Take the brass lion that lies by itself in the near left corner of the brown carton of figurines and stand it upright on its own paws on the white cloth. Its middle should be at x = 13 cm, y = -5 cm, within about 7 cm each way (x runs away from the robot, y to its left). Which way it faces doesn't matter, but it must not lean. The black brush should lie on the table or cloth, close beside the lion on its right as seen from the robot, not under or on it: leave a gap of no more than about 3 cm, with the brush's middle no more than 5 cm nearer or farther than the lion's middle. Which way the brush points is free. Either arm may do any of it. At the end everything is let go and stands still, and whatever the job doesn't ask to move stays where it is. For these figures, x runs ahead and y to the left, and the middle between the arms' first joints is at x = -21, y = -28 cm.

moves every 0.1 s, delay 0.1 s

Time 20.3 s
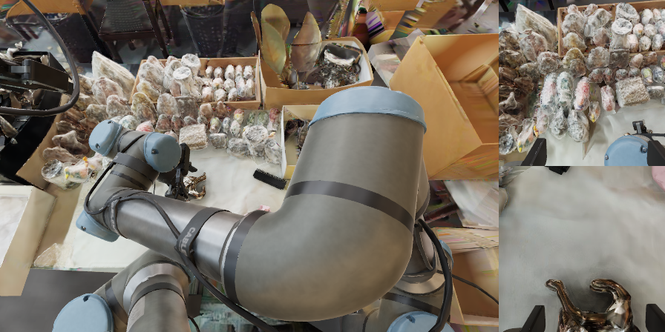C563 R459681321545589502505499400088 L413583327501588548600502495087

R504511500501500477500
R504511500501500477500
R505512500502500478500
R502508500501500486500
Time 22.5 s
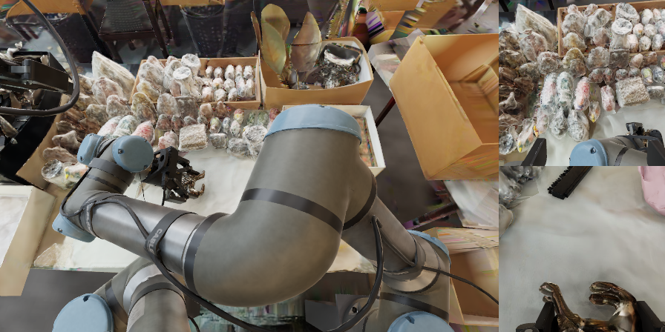C563 R460682321560580502505500400073 L413583327501588548600502495087

R497497500499500523490
R497497500499500523490
R496497500499500524490
R497497500499500524490
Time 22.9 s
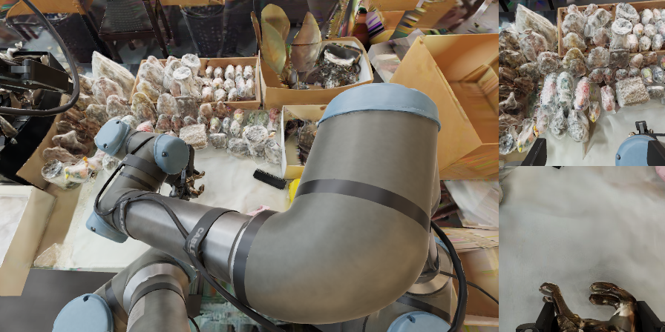C563 R459682321534594501505500400073 L413583327501588548600502495087

R496498500499500523490
R496499500499500523490
R496499500499500523490
R496499500499500523490
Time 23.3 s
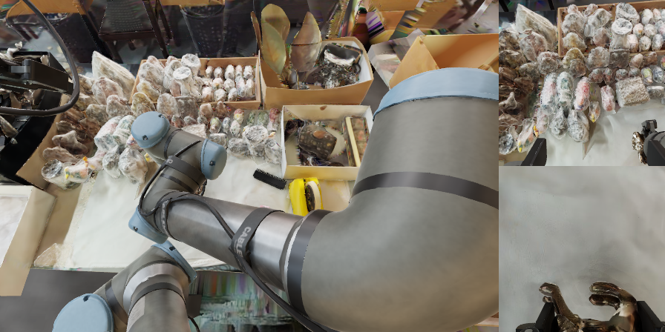C563 R457681321506600500505499400073 L413583327501588548600502495087

R496499499500500522490
R497499500500500515490
R497499500500500514490
R496499500499500514490
